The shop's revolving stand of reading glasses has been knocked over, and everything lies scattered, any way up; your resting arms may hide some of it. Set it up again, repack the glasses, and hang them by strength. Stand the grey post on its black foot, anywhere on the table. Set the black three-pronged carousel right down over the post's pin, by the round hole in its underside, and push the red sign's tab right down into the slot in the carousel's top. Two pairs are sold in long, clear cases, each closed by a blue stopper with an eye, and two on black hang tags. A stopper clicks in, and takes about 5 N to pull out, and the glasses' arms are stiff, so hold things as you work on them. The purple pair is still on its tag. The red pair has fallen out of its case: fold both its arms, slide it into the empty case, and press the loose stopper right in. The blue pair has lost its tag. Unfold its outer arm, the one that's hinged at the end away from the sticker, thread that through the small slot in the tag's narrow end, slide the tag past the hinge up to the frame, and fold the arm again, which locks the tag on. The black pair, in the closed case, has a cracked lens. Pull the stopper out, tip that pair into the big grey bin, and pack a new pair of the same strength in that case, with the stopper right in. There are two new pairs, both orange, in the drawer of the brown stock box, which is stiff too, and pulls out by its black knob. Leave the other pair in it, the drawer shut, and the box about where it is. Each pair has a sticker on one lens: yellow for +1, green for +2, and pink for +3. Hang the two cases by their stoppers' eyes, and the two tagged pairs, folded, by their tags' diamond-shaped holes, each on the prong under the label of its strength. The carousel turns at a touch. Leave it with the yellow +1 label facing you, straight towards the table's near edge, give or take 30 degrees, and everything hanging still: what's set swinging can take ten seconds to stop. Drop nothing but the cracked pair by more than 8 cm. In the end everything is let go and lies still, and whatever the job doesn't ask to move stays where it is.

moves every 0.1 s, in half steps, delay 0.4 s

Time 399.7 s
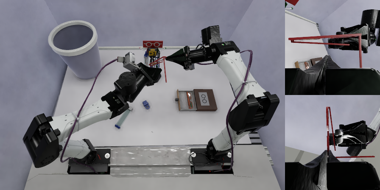C561 R523624365406533505510540409003 L519630355554497584550420465000

L488508445477476494500
L486486467471472492500
L487456487467468484500
L494432494461464481500
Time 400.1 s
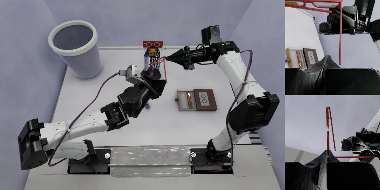C561 R523624365406533505510540409003 L523631340551503586548416475000

L502446494455466483500
L495474516460472495500
L485492537466478502500
L470496562478484508500
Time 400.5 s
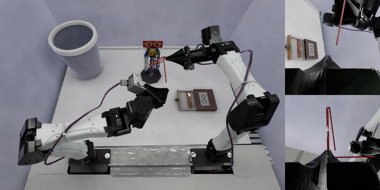C561 R523624365406533505510540409003 L524629334545512589546412489000

L466486583486488505500
L473484568492494505500
L477502544500502504500
L479520522508508505500
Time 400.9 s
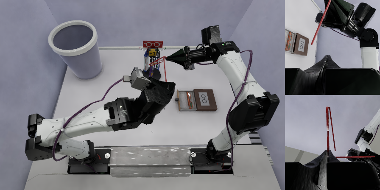C561 R523624365406533505510540409003 L527621336538525589539408509000

L474536522519512509500
L464532529527514508500
L461506543534514504500
L465484549540516501500
